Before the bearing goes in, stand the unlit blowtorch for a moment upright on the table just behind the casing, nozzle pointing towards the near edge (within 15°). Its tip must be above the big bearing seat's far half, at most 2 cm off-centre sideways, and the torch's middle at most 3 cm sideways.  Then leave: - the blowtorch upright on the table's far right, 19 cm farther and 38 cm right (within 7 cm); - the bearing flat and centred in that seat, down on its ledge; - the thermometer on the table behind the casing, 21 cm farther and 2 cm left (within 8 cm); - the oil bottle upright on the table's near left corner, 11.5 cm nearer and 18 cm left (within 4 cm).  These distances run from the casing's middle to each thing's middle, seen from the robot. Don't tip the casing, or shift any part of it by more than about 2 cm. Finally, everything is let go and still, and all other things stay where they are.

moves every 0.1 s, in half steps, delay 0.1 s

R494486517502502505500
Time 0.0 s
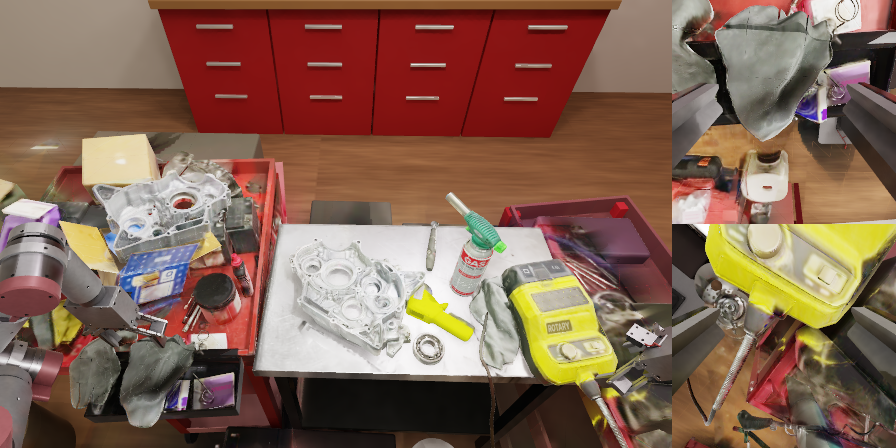C549 R628688324498597525578486562082e677641295 L398693340500600504600500497082e358648314

R483472534506502510500 L504502497
R473454558508504515500 L504502497
R466440575511504519500
R457430588515506523500
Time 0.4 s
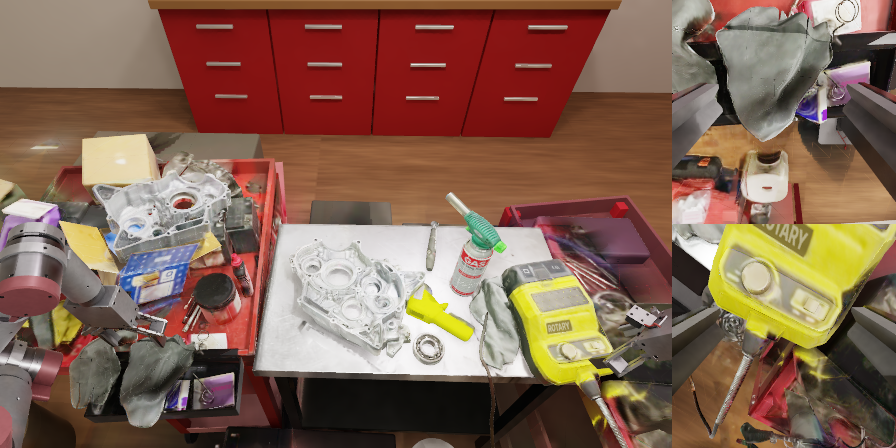C549 R624679335490595529580491559082e675640298 L398693340500600504600500497082e358648314

R452426594516508526500
R431442591520518522500e444506557
R411458585525524517500e417520570
R389486567529528510500
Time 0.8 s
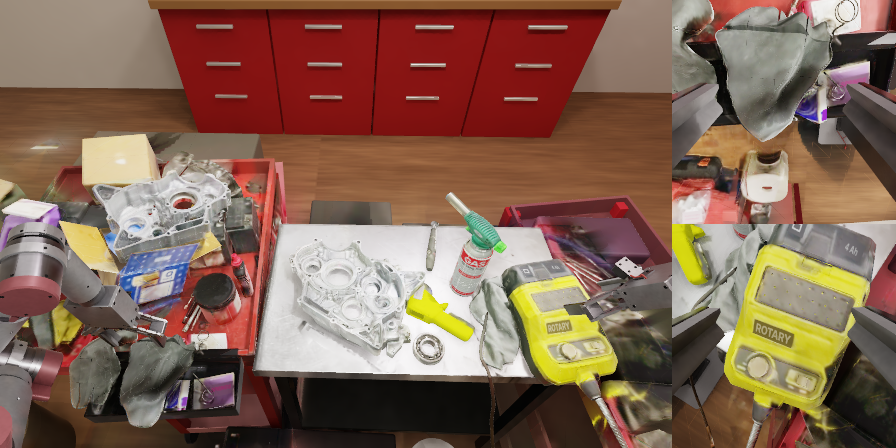C549 R611668355481587545589496546082e663641308 L398693340501600504600500497082e358648314

R380506555529536504500
R381514547533538501500
R386518538537544503500
R404520529538544501500
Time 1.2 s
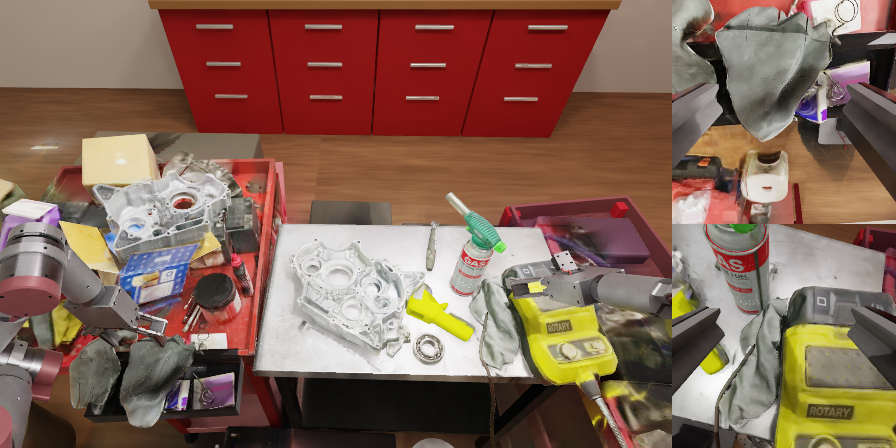C549 R593670365496576565598491516082e639648319 L398693340501600504600500497082e358648314

R418518523537544503500
R435520518535544502500
R444522514535546502500
R452518509530540502500e397542456
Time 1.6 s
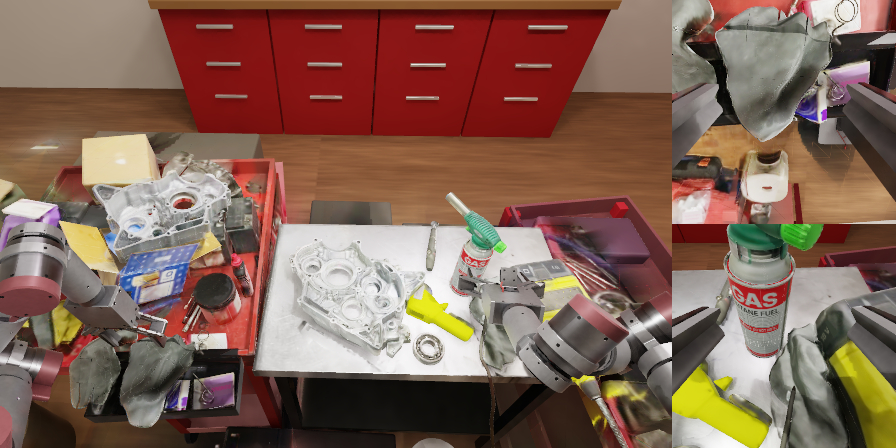C549 R579676371527553580596494471082e610657318 L398693340501600504600500497082e358648314

R456514507527532500500e410544447
R468516501517522502500
R475508501511514501500
R484500501506506501500e475514478
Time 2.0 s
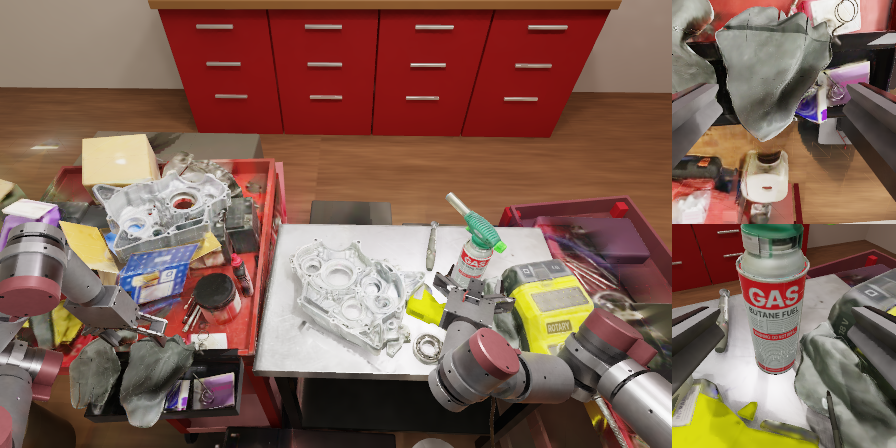C549 R574679373542542581589498454082e596663312 L398693340501600504600500497082e358648314

R490500497e490514484
R495502497
R496498500
R494498499
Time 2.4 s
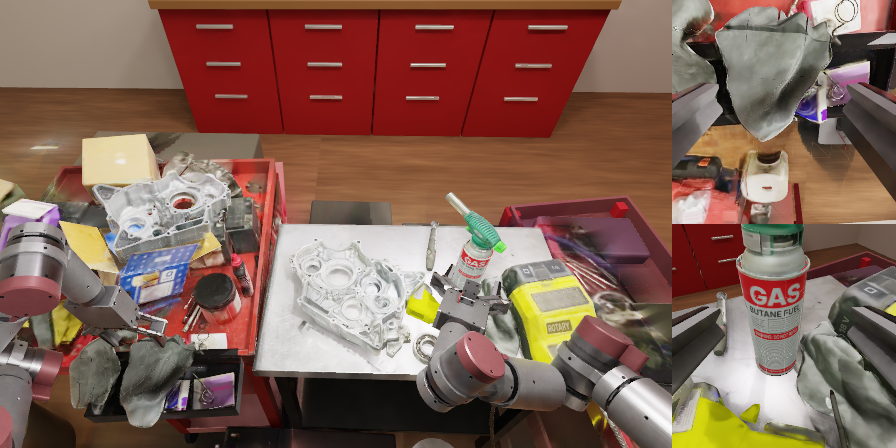C549 R574679373544540580588498453082e593664309 L398693340501600504600500497082e358648314

R494498499
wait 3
R501508516500506500500
R504516531500512500500
R509522543500516500500
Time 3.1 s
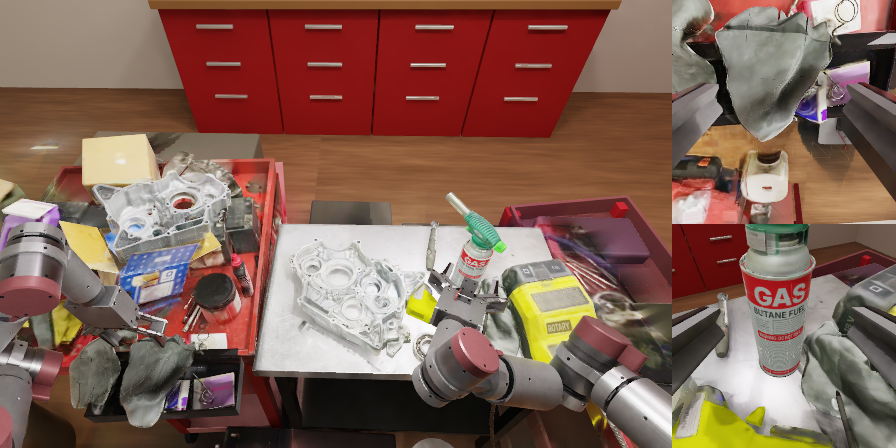C549 R573681376547540579586499449082e592664308 L398693340501600504600500497082e358648314

R510526550500518500500e470508476
R514522543500512500500e478516473
R514524530
R518520530
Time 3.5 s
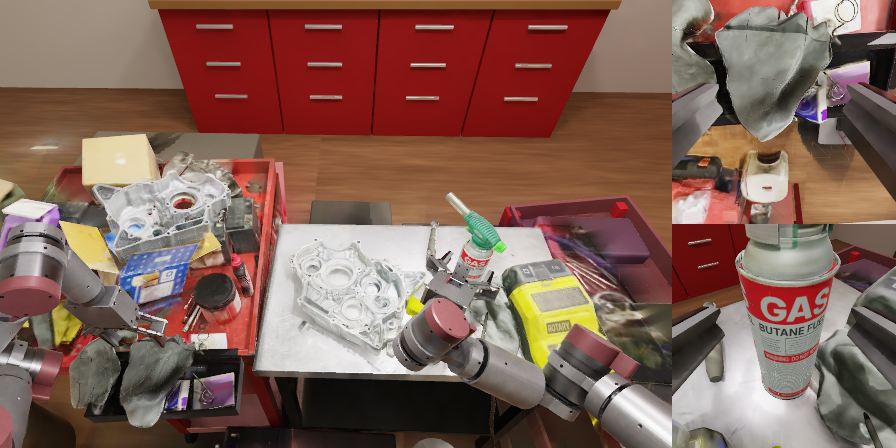C549 R576685385553540575582500442082e589665306 L398693340501600504600500497082e358648314

R522518532
R521516524e506512492
R519514521e502512487
R511510510498502499468
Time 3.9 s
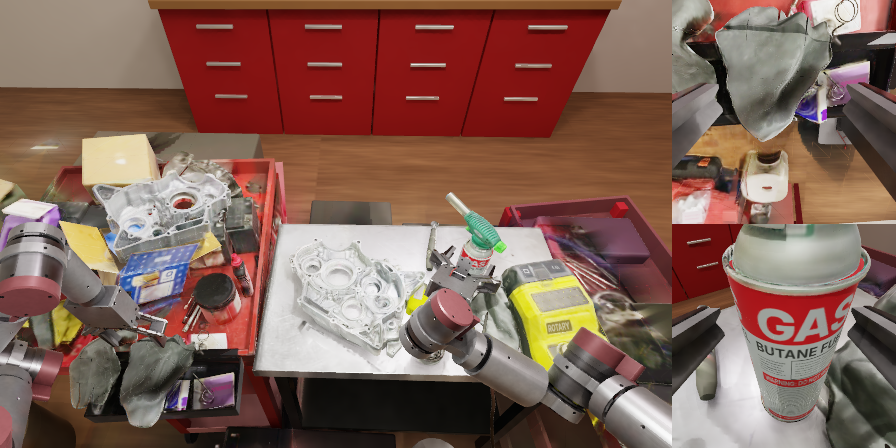C549 R579688391553540575582500442082e591667305 L398693340501600504600500497082e358648314

R504504502498502499468
R500500500500500500478
R500500500500500500484
R500500500500500500484
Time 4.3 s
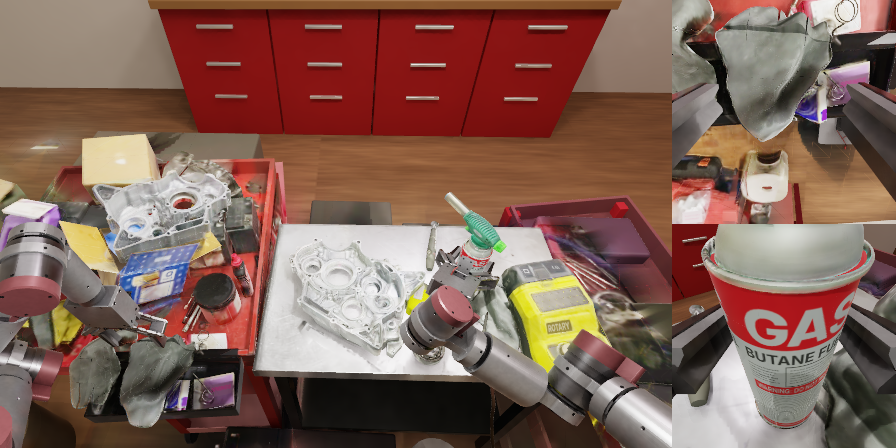C549 R581689391554540574581499441066e592668305 L398693340501600504600500497082e358648314

R500500500500500500484
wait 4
R494486504500490500490
R489470508500480500490
R486478515502468501490
R484492519502460501490
R483500520500454500490e593540480
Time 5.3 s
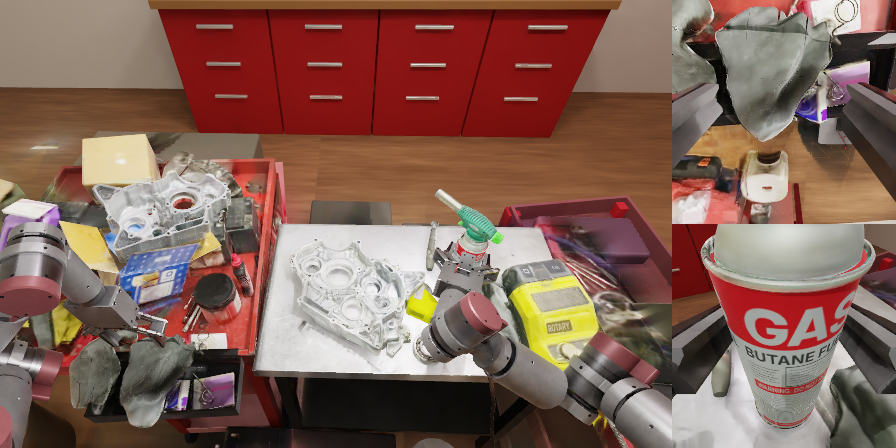C549 R575685394535541584593499462066e603671305 L398693340501600504600500497082e358648314

R480500521500448500490e608534477
R483506520500446500490
R483506520500446500490
R483504520500446500490
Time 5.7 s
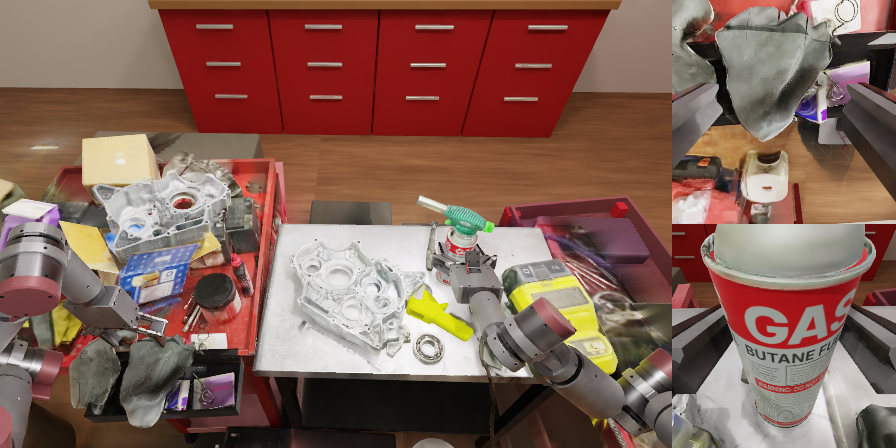C549 R568685398497541591600499504066e626674302 L398693340501600504600500497082e358648314

R485502521500446500490
R487502520500448500490
R488502519500450500490
R491502518499462502490
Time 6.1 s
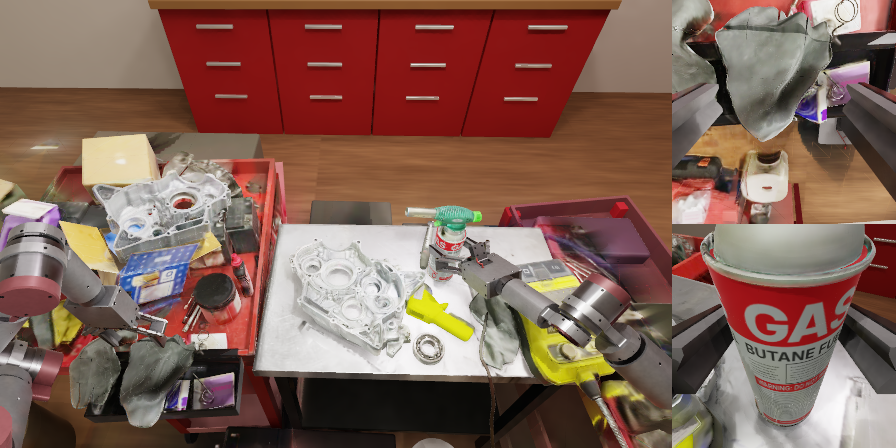C549 R562686401460542581589498545066e650668300 L398693340501600504600500497082e358648314

R494504515499470502490
R495510513499478502490
R499514511498486504490
R500508504499494502490e503504495
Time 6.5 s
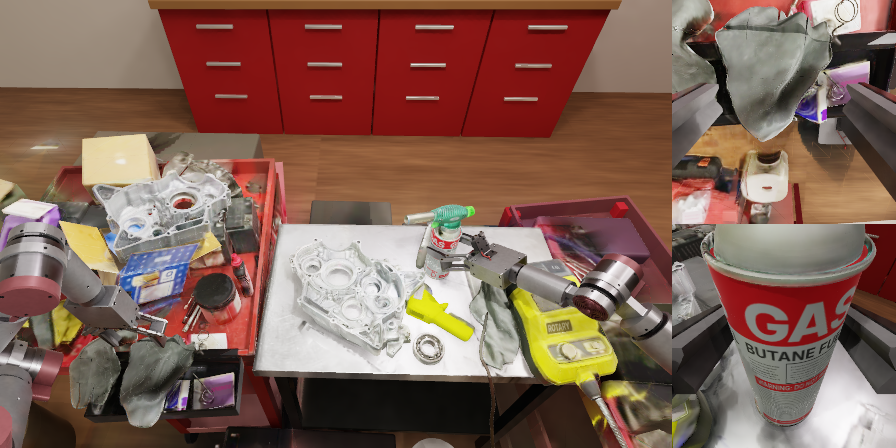C549 R560689404446542573580499560066e659662300 L398693340501600504600500497082e358648314

Re494510495
hold
hold
hold
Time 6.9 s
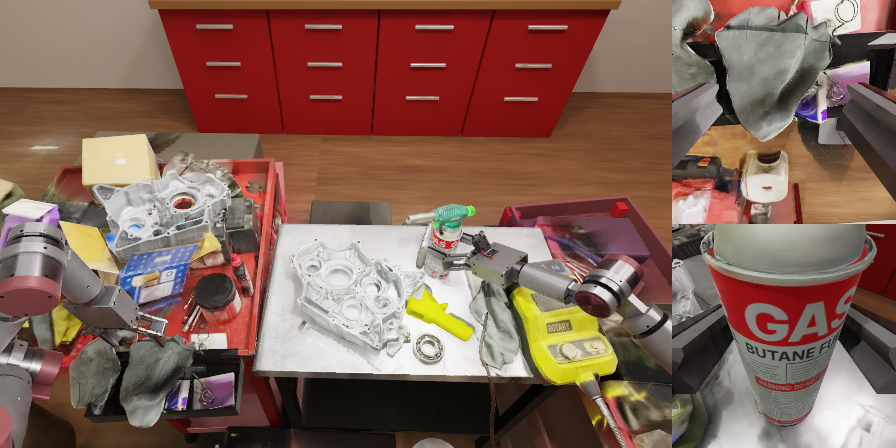C549 R561689404445542573580500560066e659662300 L398693340501600504600500497082e358648314

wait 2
R500500500500500500517
R500500500500500500517
R500500500500500500514
hold
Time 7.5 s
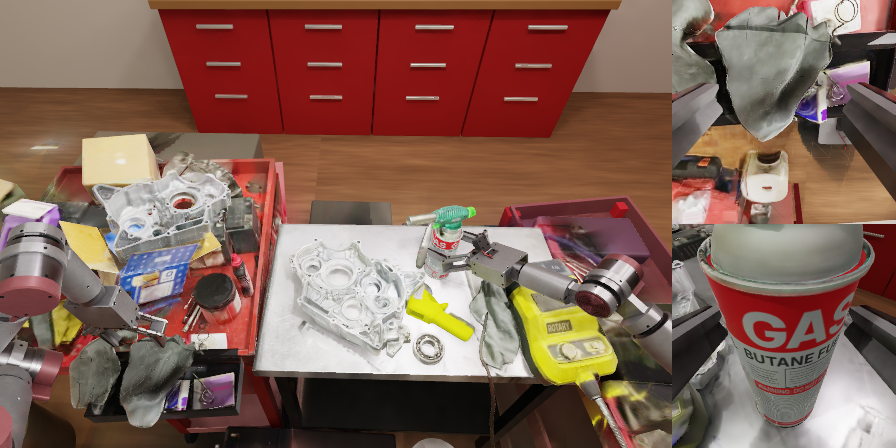C549 R561689404445542573580500560081e659662300 L398693340501600504600500497082e358648314

hold
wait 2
R510494485500504500500
R523486469500508500500
R524490470501526498500
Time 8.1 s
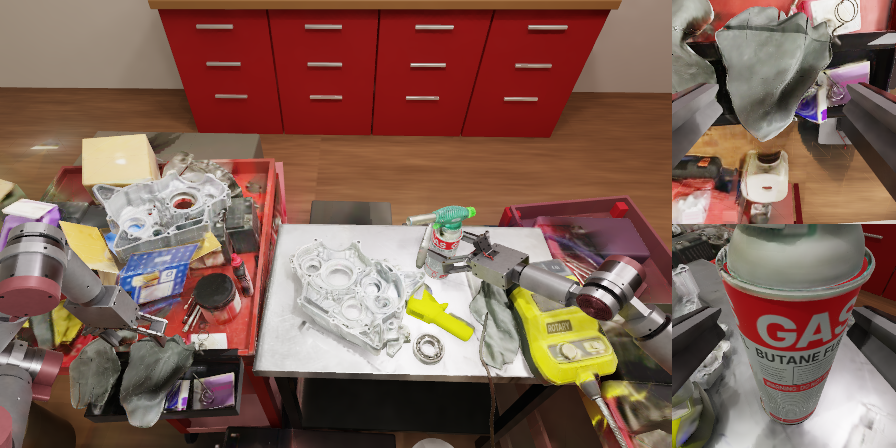C549 R562687401447541574581501558082e657665299 L398693340501600504600500497082e358648314

R518494473501540498500
R501498480502548496500
R489502490501554498500
R480498492502554501500
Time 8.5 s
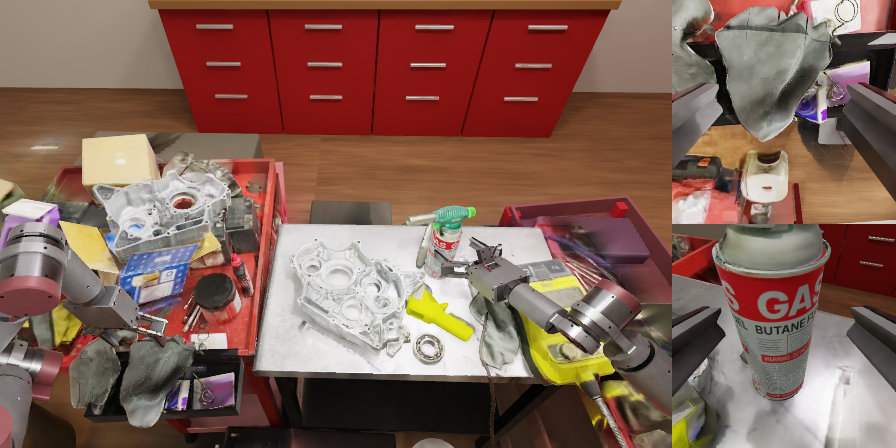C549 R567686398479541589597499524082e640673298 L398693340501600504600500497082e358648314

R477498493502554501500
R476498494500554500500
R473494495500552500500
R476494499502542501500
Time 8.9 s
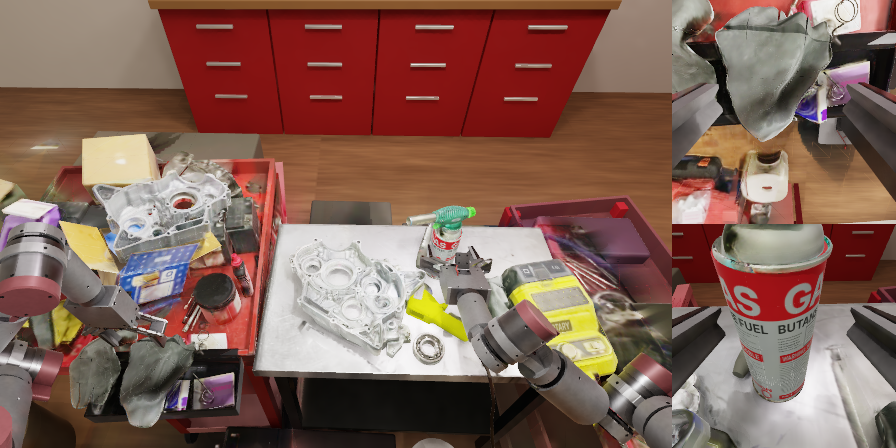C549 R565687398517541590598499481082e608676301 L398693340501600504600500497082e358648314

R481496502500534500500
R492502516500522500500
R501506530500512500500
R509512531500508500500e482490500
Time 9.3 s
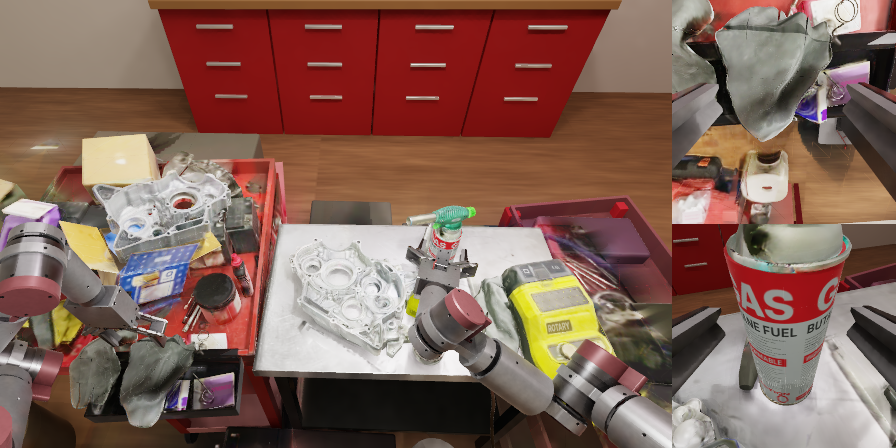C549 R564688401534541585593499463082e591670302 L398693340501600504600500497082e358648314

R509512527e488496496
R504506513500502500468
R503502504500502500468
R499500502500500500478
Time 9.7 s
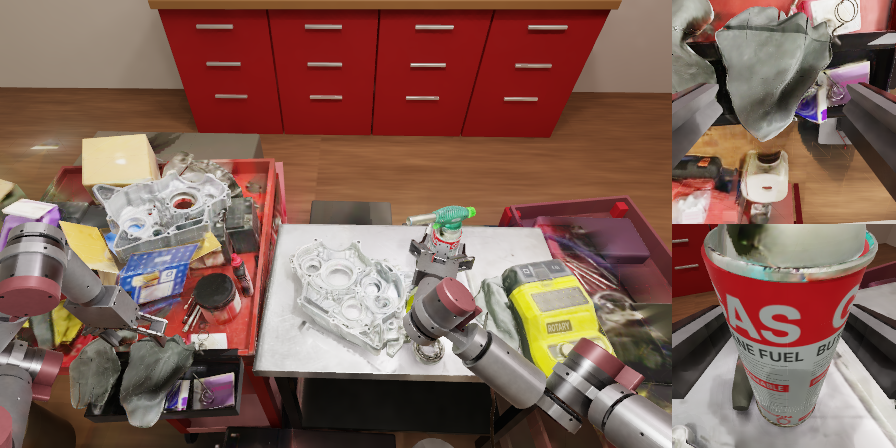C549 R565689404536541584592499461066e589669302 L398693340501600504600500497082e358648314

R500500500500500500484
R502498501500500500484
R500500500500500500484
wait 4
R496478503500494500490
R493456505500488500490
R464468526502470501490
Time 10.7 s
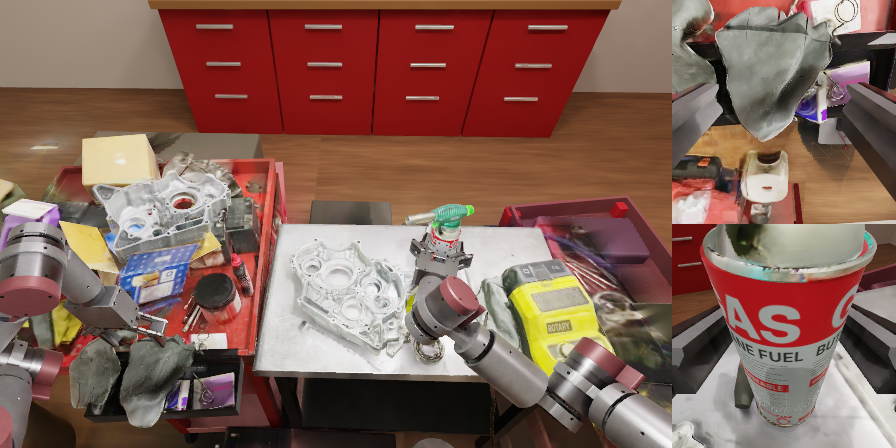C549 R564686405532541585594499466066e592669303 L398693340501600504600500497082e358648314

R434486545502454501490
R422498552500448500490
R417500556500444500490
R409500554499440502490e556498518
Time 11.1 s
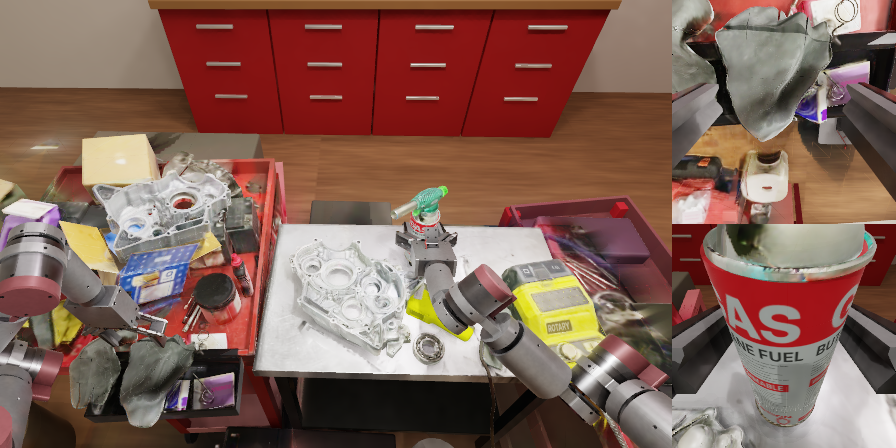C549 R546684415496541591600498506066e602669307 L398693340501600504600500497082e358648314

R405500554501442503490e544486523
R396502545500446504490
R389498537499450502490
R386492525500460504490
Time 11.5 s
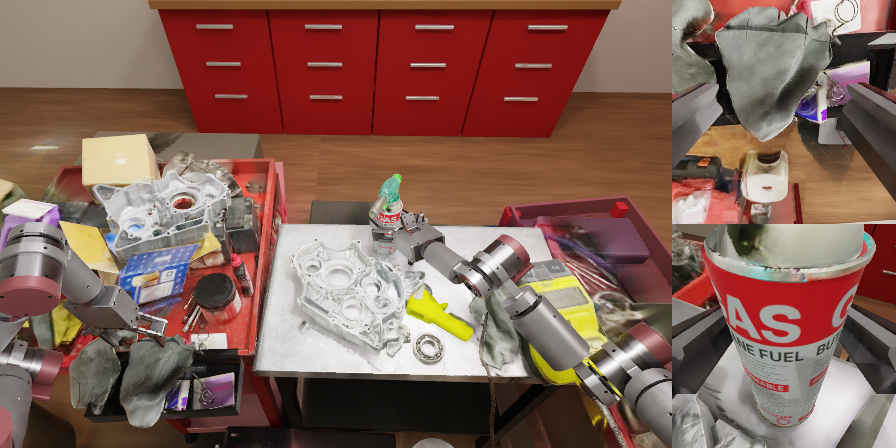C549 R523686424459543580588497547066e607664312 L398693340501600504600500497082e358648314

R385494513500468504490e444458521
R402494503500474504490e437468508
R420496497497482505490
R448506496498490504490
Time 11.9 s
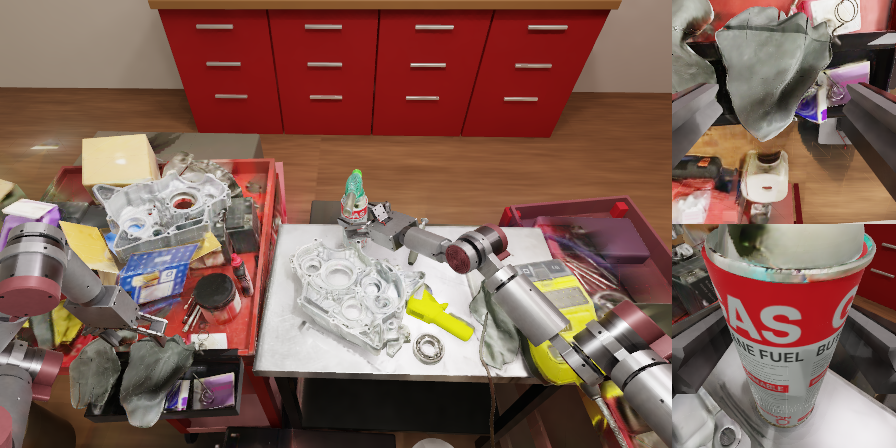C549 R506687427444542572578497562066e600658316 L398693340501600504600500497082e358648314

R465512493498494504490
R482518495
R489520495
R495512497
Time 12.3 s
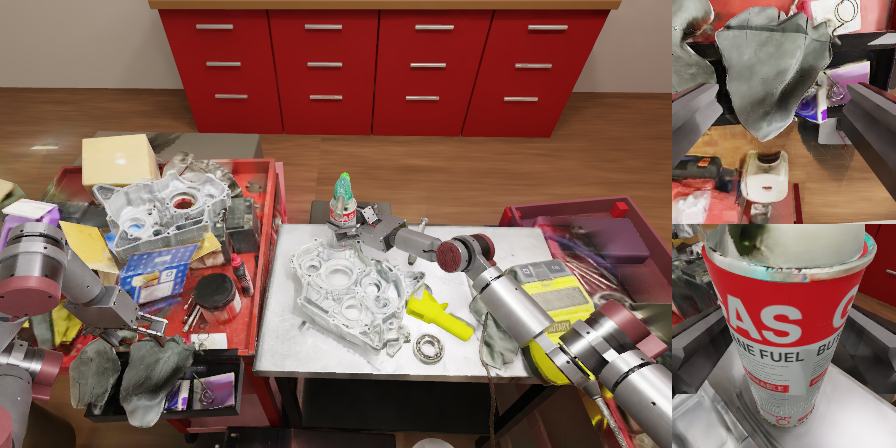C549 R499689426441541569575499566066e593656315 L398693340501600504600500497082e358648314

R496504498
hold
hold
hold
R501500498500500500517
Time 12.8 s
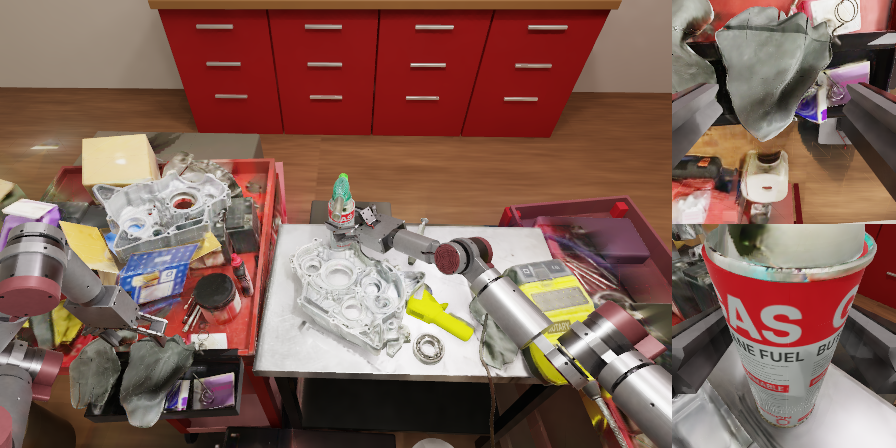C549 R499689426440541569575499566066e593656315 L398693340501600504600500497082e358648314

R500500500500500500517
R500502500500500500514
hold
hold
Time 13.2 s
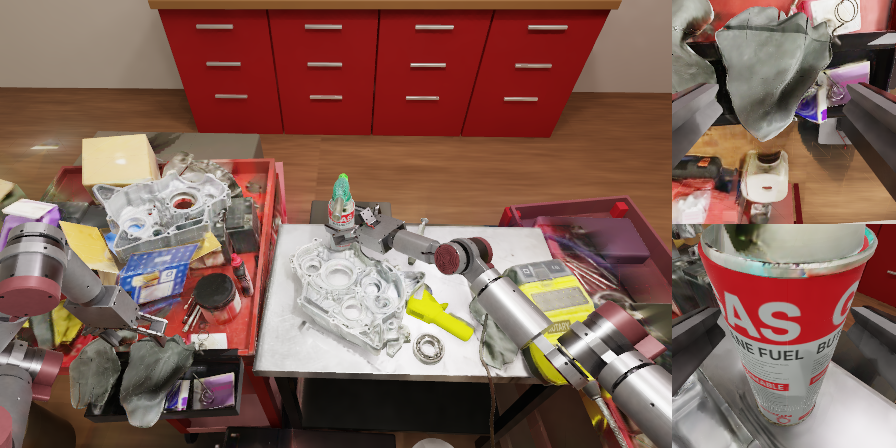C549 R499690426440541569575499566081e593656315 L398693340501600504600500497082e359648314

hold
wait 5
L509496518503498499467
L518494536506496501467
L531488558511494501478e510466525
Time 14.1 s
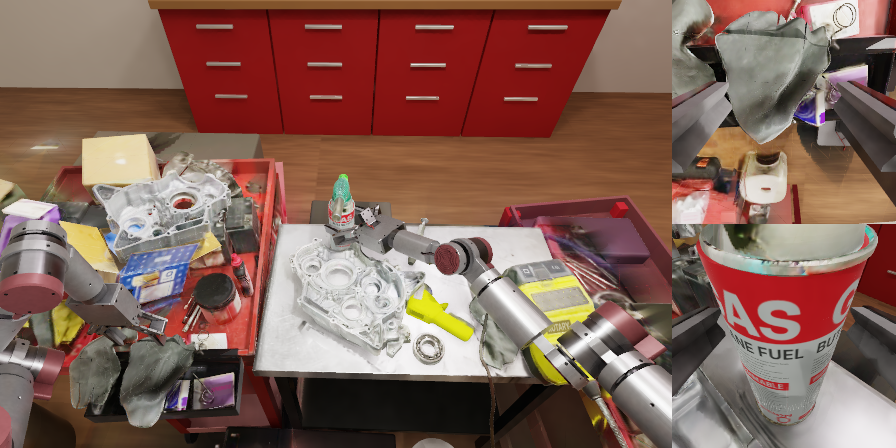C549 R499690426440541569575499566081e593656315 L399692343500600506600500498054e360646316

L538484576513492500500e513456531
L540478593517490502500
L549478602517490502500
L556486605518490500500
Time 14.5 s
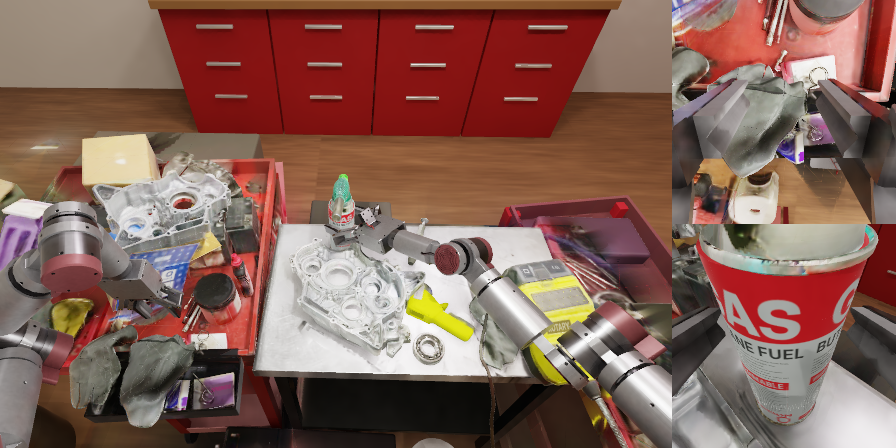C549 R499690426440541569575499566081e593656315 L408689362498599517600501506050e366640323

L557492603520490501500e548476534
L555502603519492503500e548480529
L552506605517492502500
L552514601517490502500
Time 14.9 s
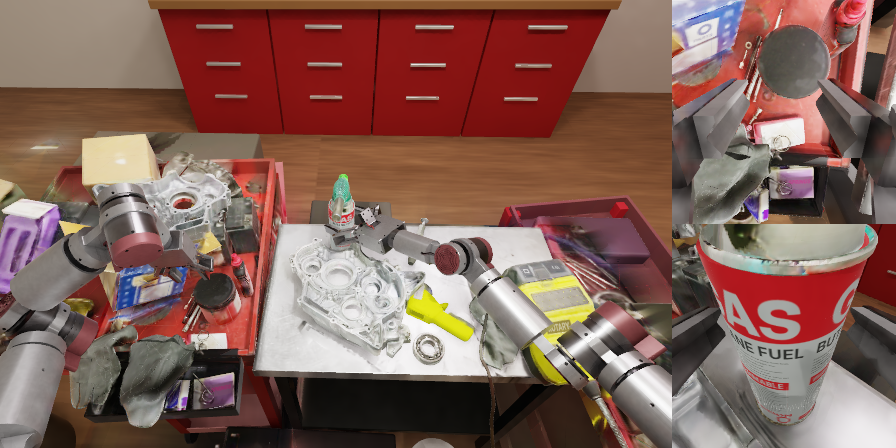C549 R499690426440541569575499566081e593656315 L419689384495595529599501513050e377637330

L552520596517490502500
L546518582515492501500
L539516569513494502500
L529512549509496500500
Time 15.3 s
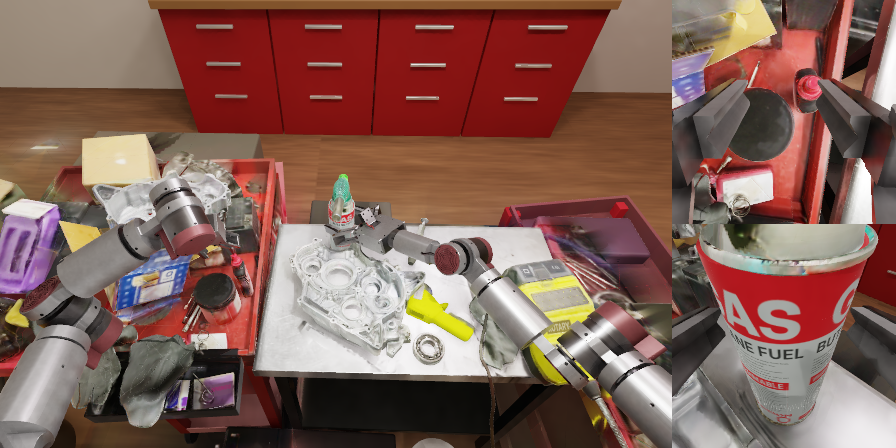C549 R499690426440541569575499566081e593656315 L428693402491592539598501520050e387637333

L520506531
L508502515
L503500504
hold
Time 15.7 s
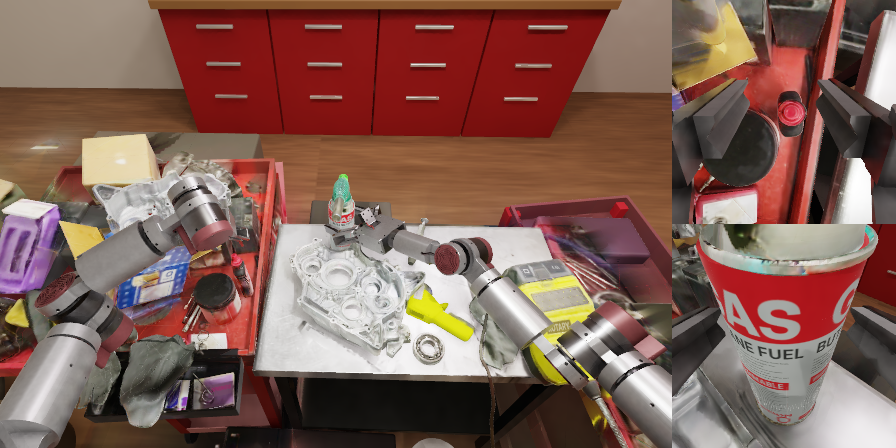C549 R499690426440541569575499566081e593656315 L430694406492591541598500521050e391637334

hold
L507518499502502501506
L512536499502506501506
L513558497500508500500
L512572499500510500500
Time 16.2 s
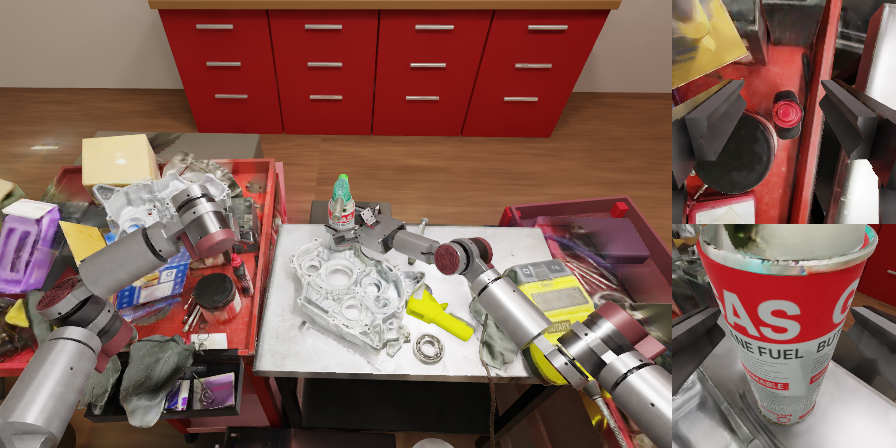C549 R499690426440541569575499566081e593656315 L432699407492590542598500518054e391639333

L506570496497506501500
L500564496
L501548498
L499536497
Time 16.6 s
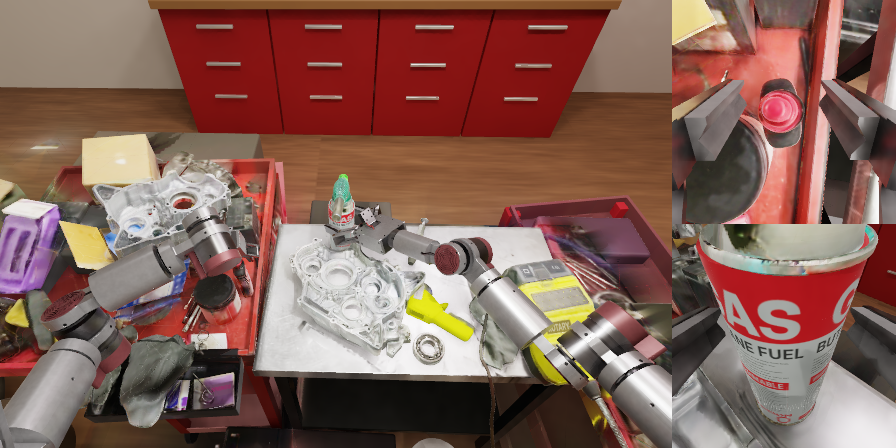C549 R499690426440541569575499566081e593656315 L433713407494591542599500514055e390645330

L499528497
L499526497
L500516500500500500460
L500506500500500500460
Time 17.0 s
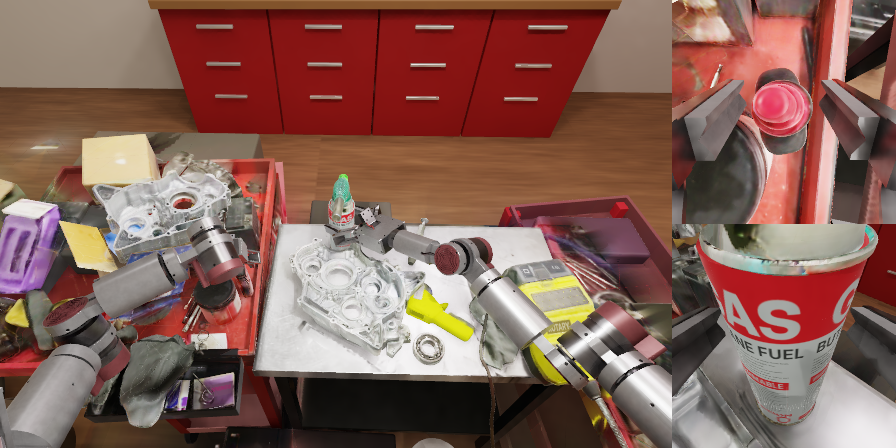C549 R499690426440541569575499566081e593656315 L433718407494591542599500514043e390648329

L500500500500500500460
L501500498500500500468
L500500500500500500468
L500502500500500500468
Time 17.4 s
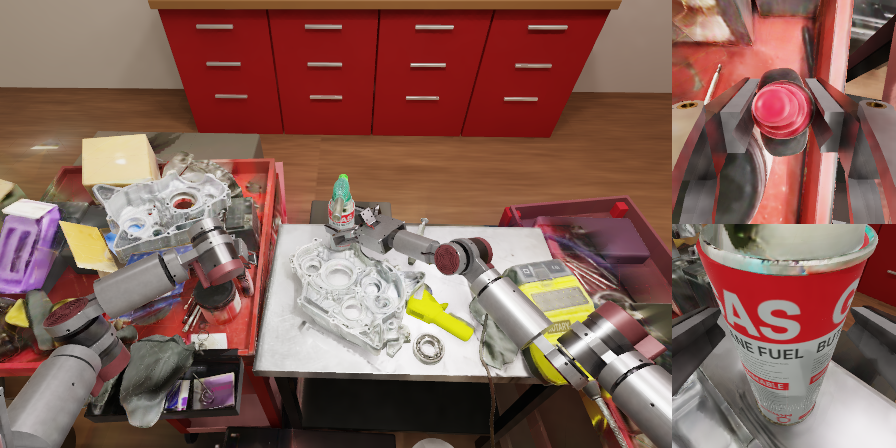C549 R499690426440541569575499566081e593656315 L433718407494590542599500514032e391647330

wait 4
L505478498
L512452499
L513418502
L510394503
L513378497
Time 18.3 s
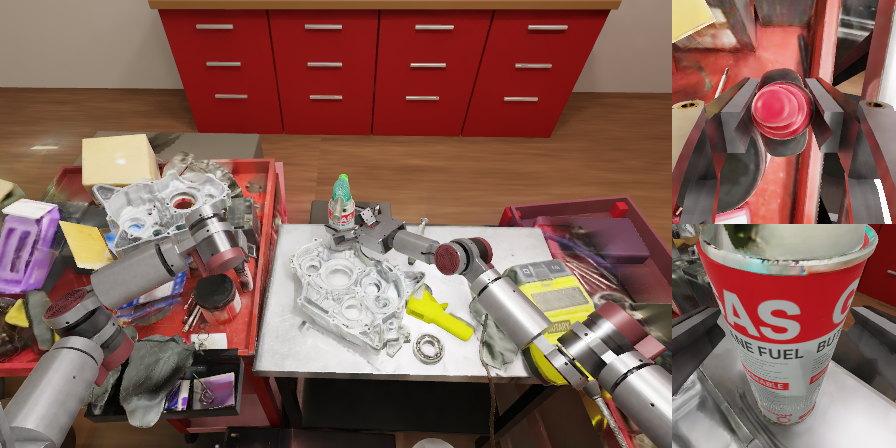C549 R499690426440541569575499566081e593656315 L434703406493591541599501515032e392641332

L514370489
L532396451
L546428416
L549470395
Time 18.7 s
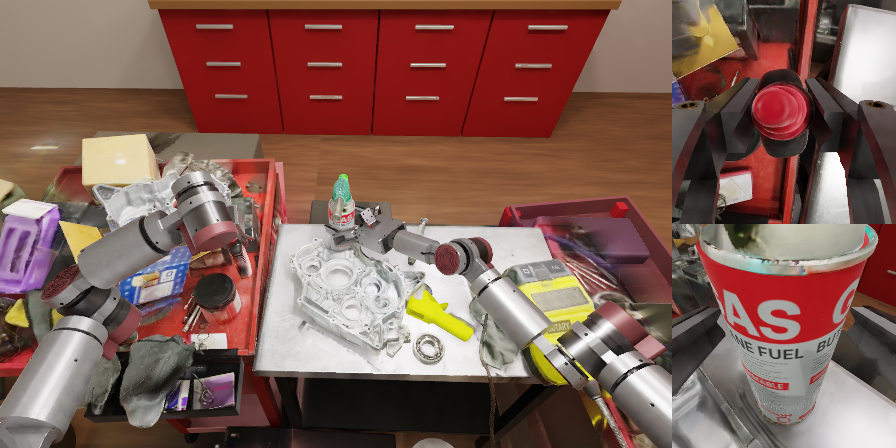C549 R499690426440541569575499566081e593656315 L440683395493591541599500515032e397634335

L551496387
L553510383
L554512382
L551512391
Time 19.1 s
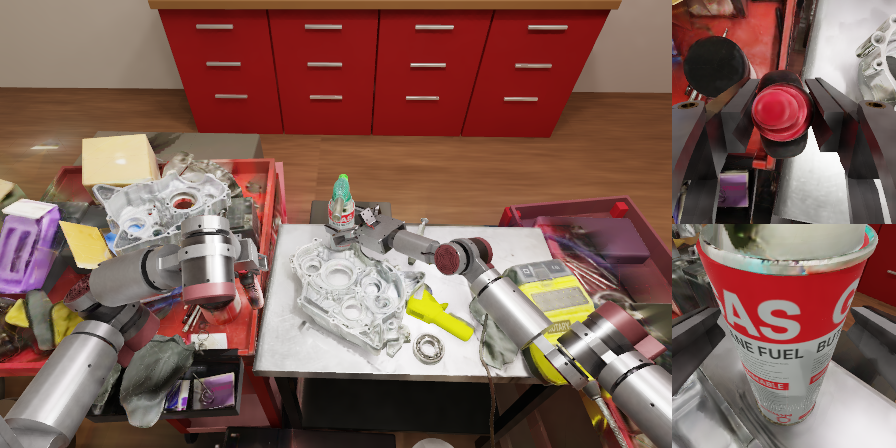C549 R499690426440541569575499566081e593656315 L451683371493590542599500516032e405637335

L547510400
L536512426e531488500
L526516448e511476505
L511518474
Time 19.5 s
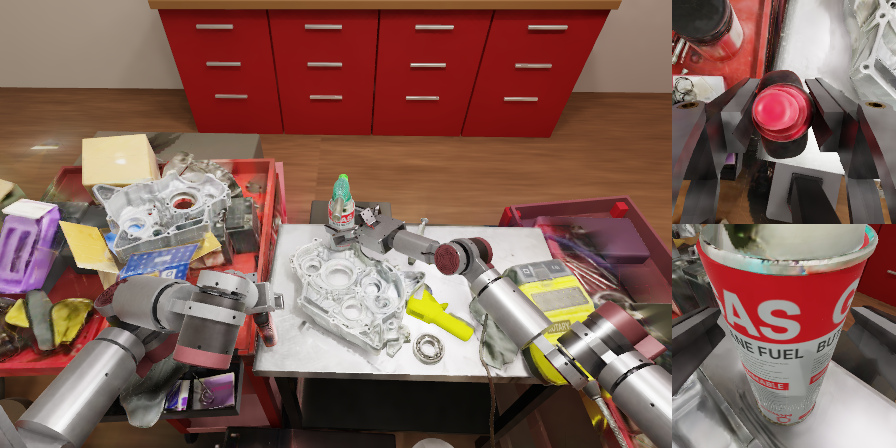C549 R499690426440541569575499566082e593656315 L459686355494591542599500515032e413639334

L507526486
L503530495e485496503
L501530498e479490505
L496514503
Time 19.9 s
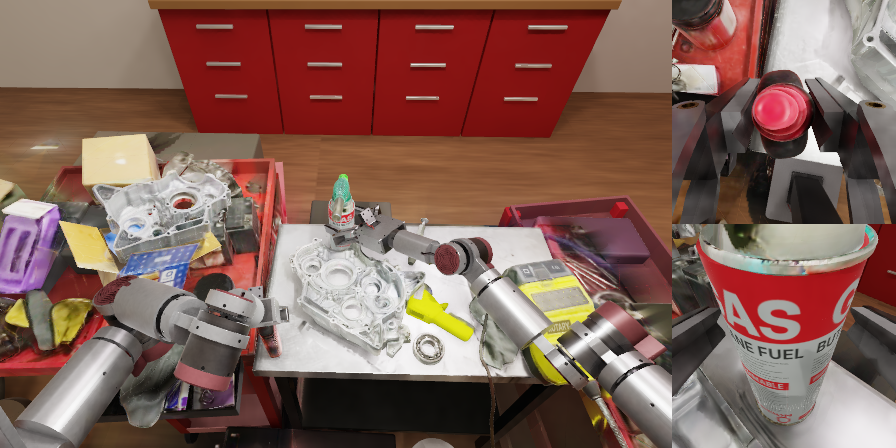C549 R499690426440541569575499566082e593656315 L460691352494591542599500514032e413639334

hold
hold
hold
L500500500500500500528
L500500500500500500528
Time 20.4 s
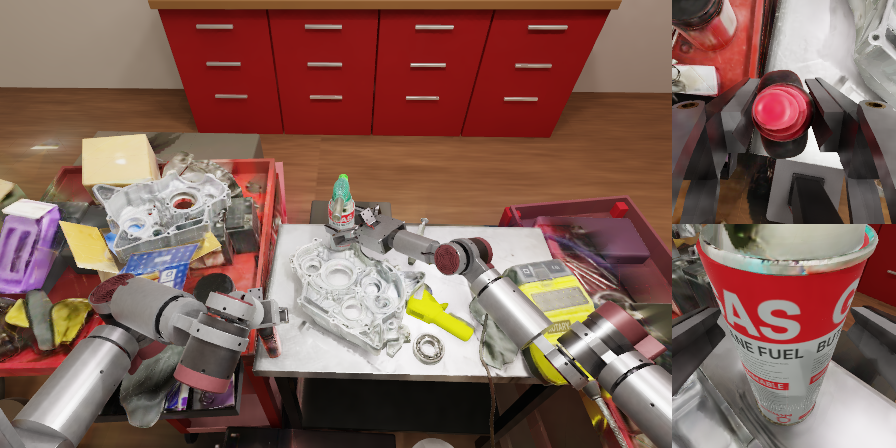C549 R499690426440541569575499566082e593656315 L460692353494590542599500514035e411638334

L500500500500500500524
L500500500501500498506
hold
hold
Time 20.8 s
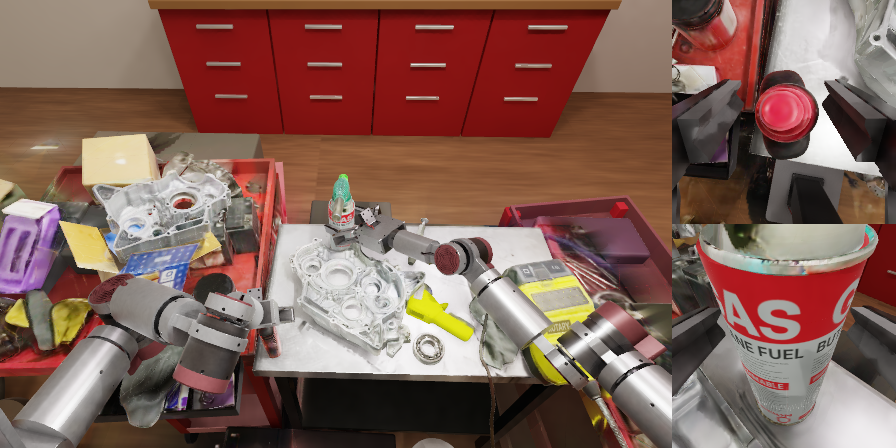C549 R499690426440541569575499566082e593656315 L460692353494590542599500514058e411638334

hold
L501482498
L501464494497500501500
L503444490
L504430488496500498500e507426517
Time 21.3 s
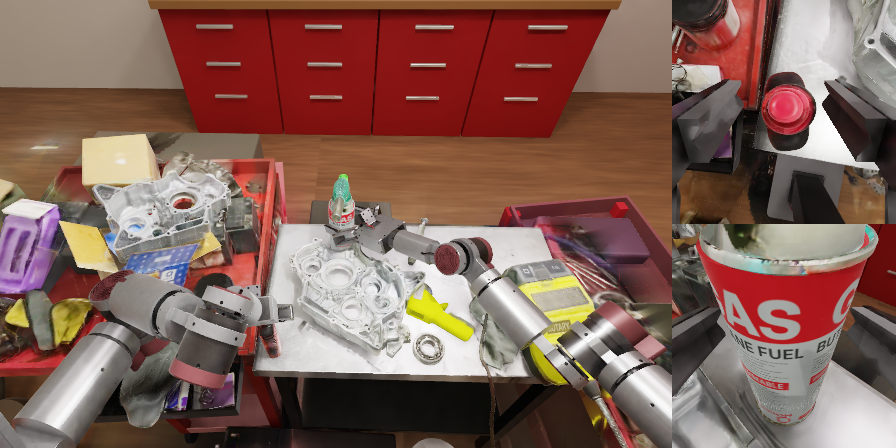C549 R499690426440541569575499566082e593656315 L460686351494591541599501514058e413633335

L505430489495500497500e498414517
L503430495
L503450495
L502468496498502499500e491448504
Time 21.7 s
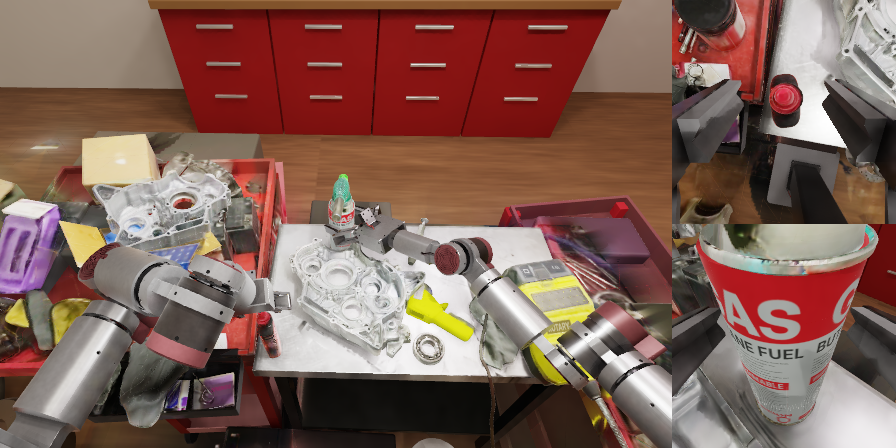C549 R499690426440541569575499566082e593656315 L460674349494592538599500515058e414621337

L501484498e487460504
L498490504
hold
hold
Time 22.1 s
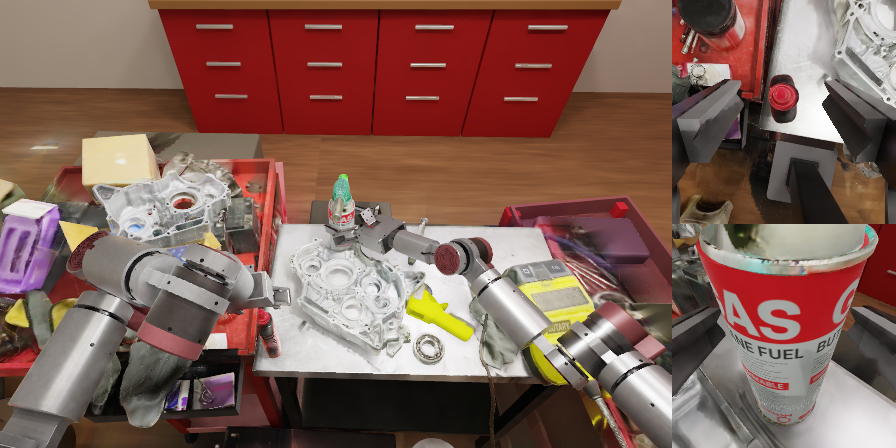C549 R499690426440541569575499566082e593656315 L461671349495593537599499514058e413616338

R500500500500500500468
R500500500500500500468
R500500500500500500478
R500500500500500500484
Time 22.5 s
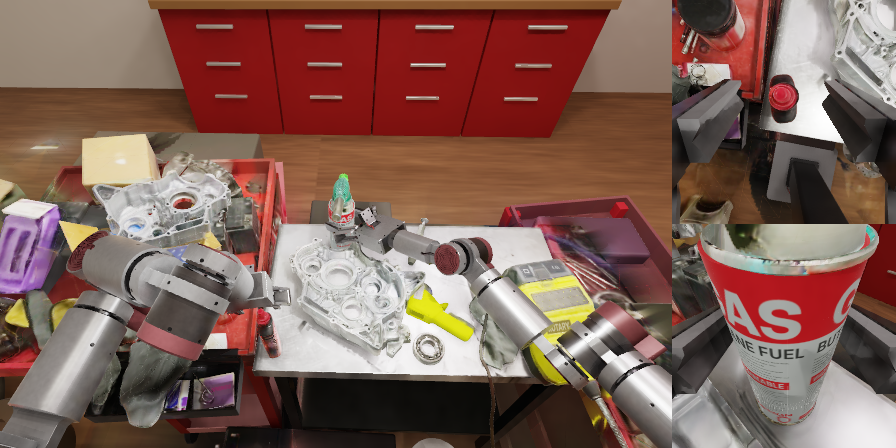C549 R499690426440541569575499566066e593656315 L461671349495593537599499514058e413616338

R500500500500500500484
R500500500500500500484
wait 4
R503478504
R506456505
R546452508501512498490
R582458506500522500490
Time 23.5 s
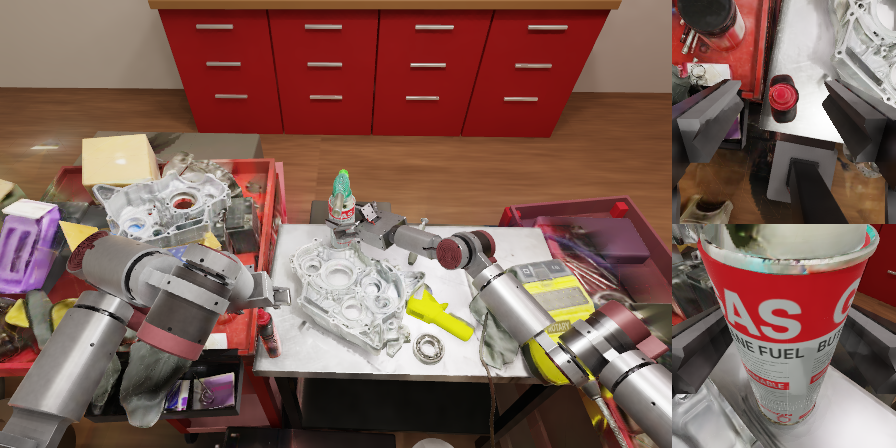C549 R501683425442542570578502563066e595657314 L461671349495593537599499514058e413616338

R614474509505526496490
R629488508502530496490e534552468
R632494505502532496490e524550463
R630496501500534500490
